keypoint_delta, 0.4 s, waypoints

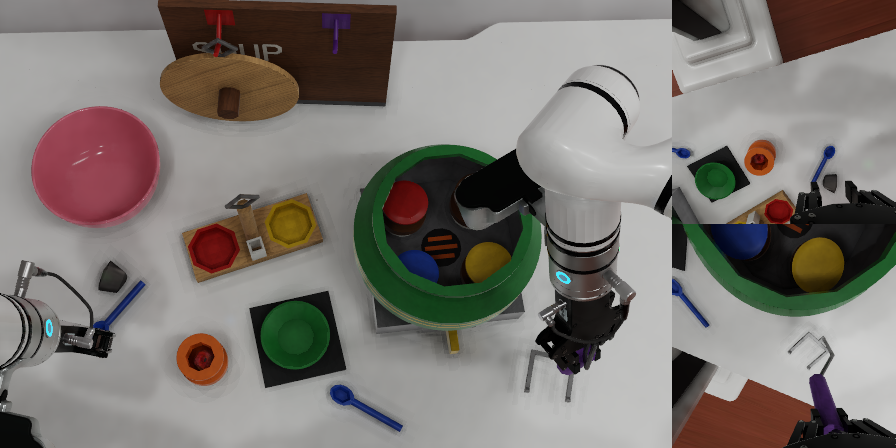R 241 874 152, 21 92 -35, 85 1 53, 20. L -248 867 170, 4 98 18, -98 0 22, 32. Camera 1040, 0 95 31, 100 0 0

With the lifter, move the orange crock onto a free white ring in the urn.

R460391517554501535508500526 L500500500504500499496500501
